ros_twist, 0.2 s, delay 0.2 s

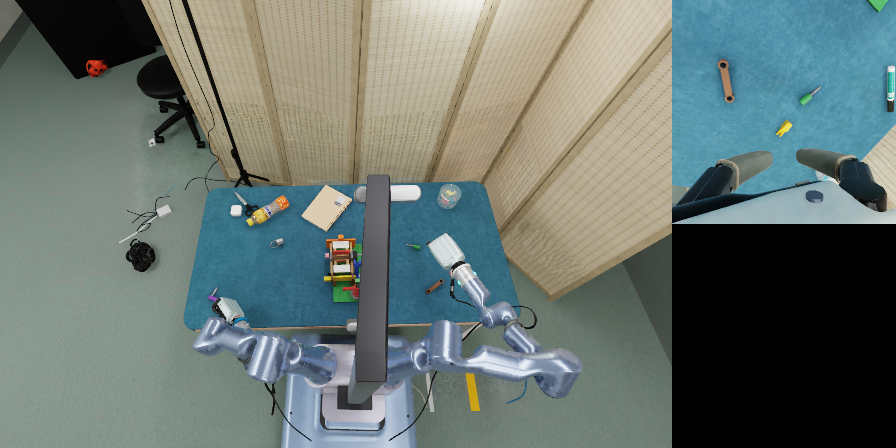R 366 -303 271, 33 -4 -94, 79 55 25, 19, tips -6 75 132, -4 119 139, -12 86 85, -30 86 81, -49 91 78. L 209 514 24, -18 67 -73, 96 27 1, 34, tips -8 66 135, -6 124 142, 5 86 85, 23 87 81, 41 93 78. Camera -154 43 1403, 49 1 -87, -1 -100 -1

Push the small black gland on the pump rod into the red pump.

right_twist: {linear: {x: 0.000, y: 0.000, z: 0.000}, angular: {x: 0.00, y: 0.00, z: 0.00}}
right_gripper: {position: 0.025}
right_thumb: {thumb_x: 0.000, thumb_y: 0.000, thumb_z: 0.000}
right_index: {index_x: 0.000, index_y: 0.000, index_z: 0.000}
right_middle: {middle_x: 0.000, middle_y: 0.000, middle_z: 0.000}
right_ring: {ring_x: 0.000, ring_y: 0.000, ring_z: 0.000}
right_little: {little_x: 0.000, little_y: 0.000, little_z: 0.000}
left_twist: {linear: {x: -0.005, y: 0.017, z: -0.016}, angular: {x: 0.00, y: 0.00, z: 0.00}}
left_gripper: {position: 0.036}
left_thumb: {thumb_x: 0.000, thumb_y: 0.000, thumb_z: 0.000}
left_index: {index_x: 0.000, index_y: 0.000, index_z: 0.000}
left_middle: {middle_x: 0.000, middle_y: 0.000, middle_z: 0.000}
left_ring: {ring_x: 0.000, ring_y: 0.000, ring_z: 0.000}
left_little: {little_x: 0.000, little_y: 0.000, little_z: 0.000}
